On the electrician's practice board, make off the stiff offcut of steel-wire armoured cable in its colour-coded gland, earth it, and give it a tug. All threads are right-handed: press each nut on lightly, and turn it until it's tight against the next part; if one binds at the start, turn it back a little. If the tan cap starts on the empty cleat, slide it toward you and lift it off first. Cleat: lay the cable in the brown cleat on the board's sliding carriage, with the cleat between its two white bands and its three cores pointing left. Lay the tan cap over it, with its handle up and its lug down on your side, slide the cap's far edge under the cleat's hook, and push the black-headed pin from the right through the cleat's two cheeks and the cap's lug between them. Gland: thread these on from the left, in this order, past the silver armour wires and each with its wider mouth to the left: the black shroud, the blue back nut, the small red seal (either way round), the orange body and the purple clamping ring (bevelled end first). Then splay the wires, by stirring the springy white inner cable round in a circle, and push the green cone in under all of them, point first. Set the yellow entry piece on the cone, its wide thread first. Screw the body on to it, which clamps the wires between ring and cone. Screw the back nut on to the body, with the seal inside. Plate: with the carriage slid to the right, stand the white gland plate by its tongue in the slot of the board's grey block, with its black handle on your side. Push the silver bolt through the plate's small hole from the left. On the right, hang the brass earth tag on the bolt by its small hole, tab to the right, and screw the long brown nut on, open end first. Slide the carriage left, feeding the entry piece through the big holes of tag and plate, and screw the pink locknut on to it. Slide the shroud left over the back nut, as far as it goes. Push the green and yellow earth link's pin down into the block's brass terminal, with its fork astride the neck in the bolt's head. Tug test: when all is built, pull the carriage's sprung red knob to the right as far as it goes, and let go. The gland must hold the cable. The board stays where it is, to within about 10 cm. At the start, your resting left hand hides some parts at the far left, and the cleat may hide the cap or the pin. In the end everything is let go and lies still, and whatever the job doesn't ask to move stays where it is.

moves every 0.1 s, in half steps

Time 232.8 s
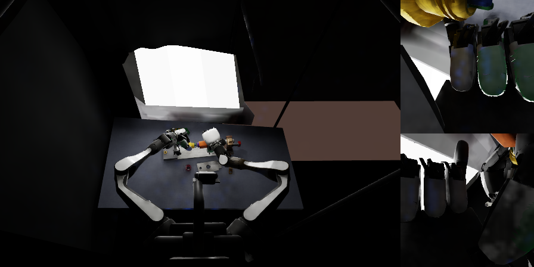C557 R512794422453584526525541412067 L486804420591540492489544589041

R482538493547504509500 L501496507472496494490
R484528492525502506500 L499498506484496495490
R490522500521504504500 L502498506484496495490
R492514506523504507500 L500498503482498496490
R496518508523506507500 L502498503482498496490
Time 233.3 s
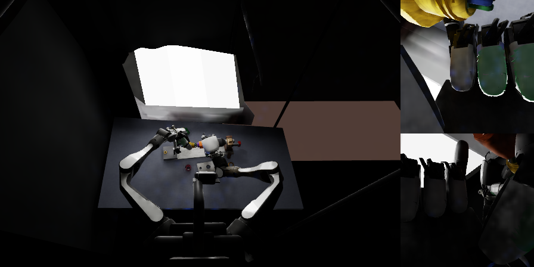C557 R510799422449569551517567428067 L486804420592536485490559580041

R494522505522506506500 L501498504485498497490
R489518506521504507500 L501498504485498497490
R489516506521504507500 L501498504484496495490
R492514506519504505500 L501498504486496495490
R494510502510502503467 L501498504492498496490
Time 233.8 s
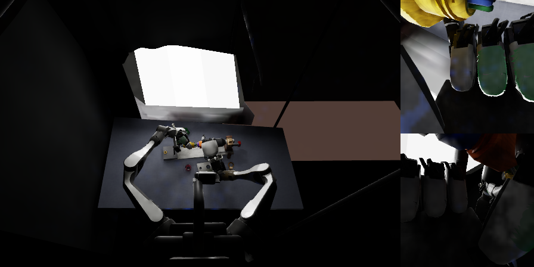C557 R509802424448558563512578438067 L486804420593533482490568573041

R494508499503500500467
R496502498500500500476
R500500500500500500491
R500498500500500500495
R500500500500500500495
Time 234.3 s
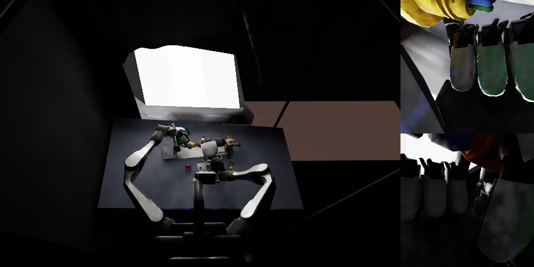C557 R509803424448557563512578439041 L486804421593532481491569572041

R500500500500500500495
R500500500500500500505
hold
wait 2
R485500497500498503500
R471500495
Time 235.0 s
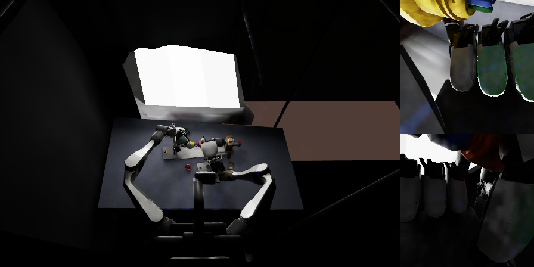C557 R508803424448557564512579439041 L486803421593531482491569572041

R474500495500496503500
R471500495
R474500495500496503500
R472500496
R479500496
